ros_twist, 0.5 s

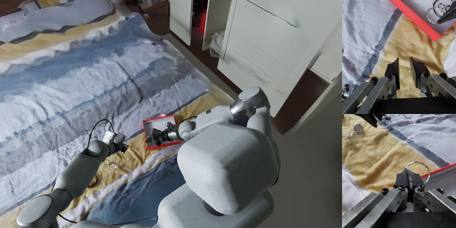R 523 -36 83, 53 56 -64, 72 -69 0, 3. L 553 79 104, 26 -45 -85, -87 -50 0, 17. Camera -45 176 1228, 47 -32 -82, -56 -83 0

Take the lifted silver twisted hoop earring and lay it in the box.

right_twist: {linear: {x: 0.033, y: -0.090, z: -0.008}, angular: {x: -0.07, y: 0.09, z: -0.30}}
right_gripper: {position: 0.000}
left_twist: {linear: {x: 0.017, y: 0.137, z: -0.020}, angular: {x: 0.02, y: 0.01, z: 0.36}}
left_gripper: {position: 0.017}
